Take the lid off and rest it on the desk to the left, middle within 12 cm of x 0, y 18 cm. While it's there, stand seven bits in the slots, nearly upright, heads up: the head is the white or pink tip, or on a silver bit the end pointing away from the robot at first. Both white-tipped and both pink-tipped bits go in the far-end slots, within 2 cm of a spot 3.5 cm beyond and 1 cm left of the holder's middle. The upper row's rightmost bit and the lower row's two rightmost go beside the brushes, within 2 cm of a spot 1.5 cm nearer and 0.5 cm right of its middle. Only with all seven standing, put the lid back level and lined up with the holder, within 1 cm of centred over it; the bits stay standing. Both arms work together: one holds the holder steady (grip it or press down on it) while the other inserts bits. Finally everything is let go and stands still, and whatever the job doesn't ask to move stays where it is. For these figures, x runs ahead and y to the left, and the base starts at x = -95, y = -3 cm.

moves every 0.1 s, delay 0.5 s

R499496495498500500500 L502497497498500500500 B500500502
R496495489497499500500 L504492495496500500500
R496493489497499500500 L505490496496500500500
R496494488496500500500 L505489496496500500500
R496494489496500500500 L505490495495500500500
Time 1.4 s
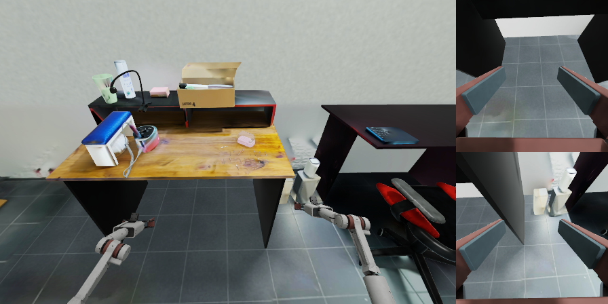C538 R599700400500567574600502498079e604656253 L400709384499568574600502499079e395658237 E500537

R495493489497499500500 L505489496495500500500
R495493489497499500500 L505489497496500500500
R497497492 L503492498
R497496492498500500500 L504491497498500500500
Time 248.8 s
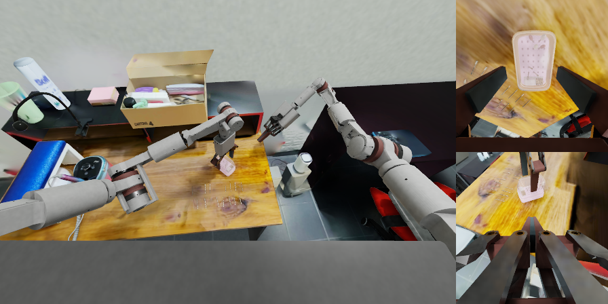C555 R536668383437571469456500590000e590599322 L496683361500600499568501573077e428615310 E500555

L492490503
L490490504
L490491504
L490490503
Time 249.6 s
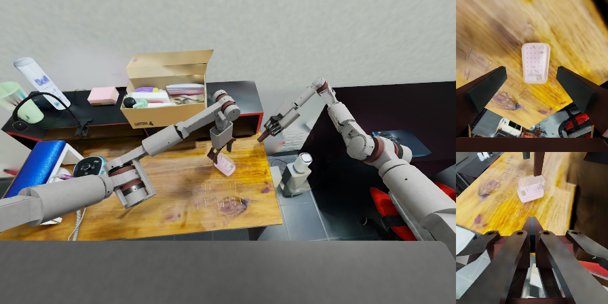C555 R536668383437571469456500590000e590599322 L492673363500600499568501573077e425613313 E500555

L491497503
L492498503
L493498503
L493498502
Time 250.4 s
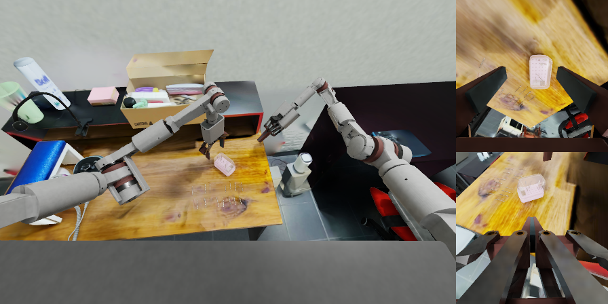C555 R536668383437571469456500590000e590599322 L485668365500600499568501573077e420612314 E500555

L496499501
L496498501
L496498501
L496499502
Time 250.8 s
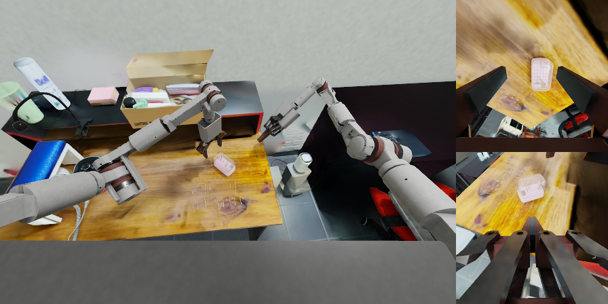C555 R536668383437571469456500590000e590599322 L483668366500600499568501573077e418612314 E500555

L496499502
L496498501
L496498501
L496498502
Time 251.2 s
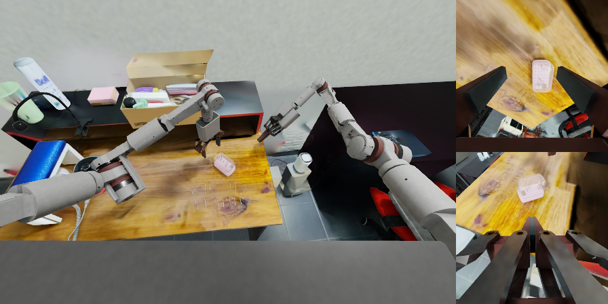C555 R536668383437571469456500590000e590599322 L481667366500600499568501573077e417612315 E500555

L497499501
hold
hold
hold
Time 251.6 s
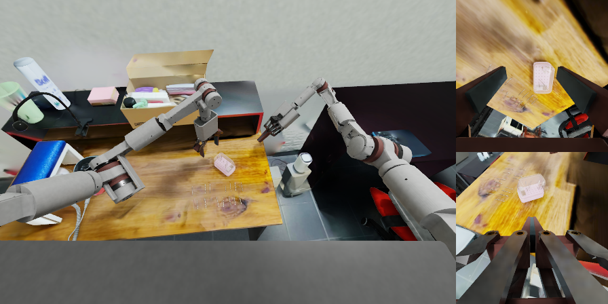C555 R536668383437571469456500590000e590599322 L479667367500600499568501573077e416612315 E500555

hold
hold
hold
hold
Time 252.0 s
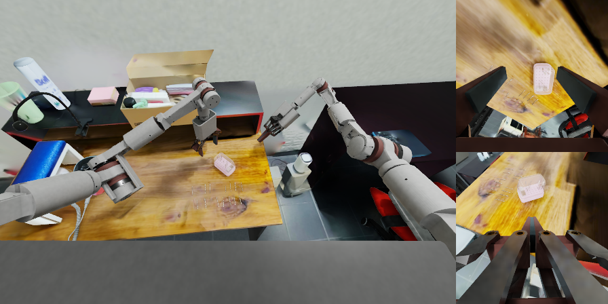C555 R536668383437571469456500590000e590599322 L479666367500600499568501573077e415612315 E500555

hold
hold
hold
hold
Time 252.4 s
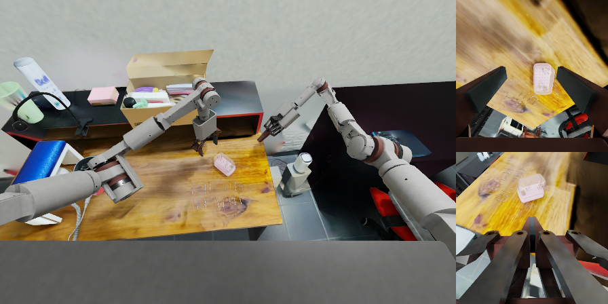C555 R536668383437571469456500590000e590599322 L479666367500600499568501573077e415612315 E500555

hold
hold
hold
hold
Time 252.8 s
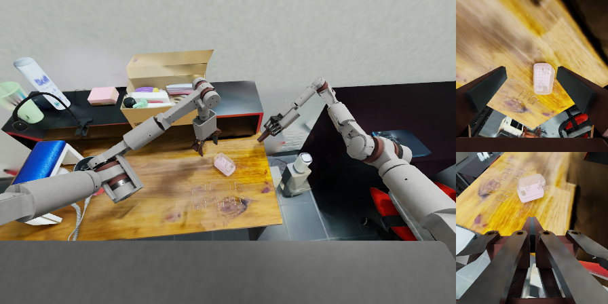C555 R536668383437571469456500590000e590599322 L479666367500600499568501573077e415612315 E500555

done
